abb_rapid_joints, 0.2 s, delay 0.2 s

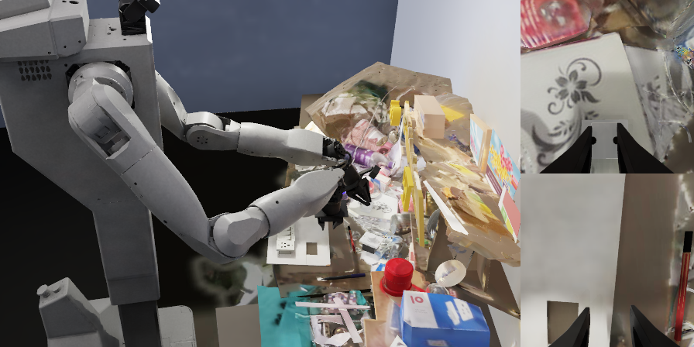R joints -38 -25 52 73 25 -41 71, 629 -74 60, 4 21 -98, 99 -16 0, 31. L joints 35 2 -19 -47 -9 36 28, 801 45 47, 52 -38 -76, -58 -81 1, 20. Torso joints -203. Base. Camera 136 -1534 1307, 15 81 -56, 98 -18 0
T_ROB_R: MoveAbsJ [-37.9,-24.8,51.9,73.2,25.4,-40.7,71.5], vmax, fine, tool0;
T_ROB_R: g_MoveTo 31.2;
T_ROB_L: MoveAbsJ [35.1,1.9,-18.9,-46.8,-9.2,35.7,28.5], vmax, fine, tool0;
T_ROB_L: g_MoveTo 19.5;
Set_torso [-203.3];
Set_base [0.0,0.0,0.0];

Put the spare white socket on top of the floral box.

T_ROB_R: MoveAbsJ [-40.3,-24.4,53.4,70.8,26.7,-40.7,73.2], vmax, fine, tool0;
T_ROB_R: g_MoveTo 30.7;
T_ROB_L: MoveAbsJ [35.1,1.9,-18.9,-46.6,-9.2,35.5,28.3], vmax, fine, tool0;
T_ROB_L: g_MoveTo 10.5;
Set_base [-0.1,0.1,0.0];
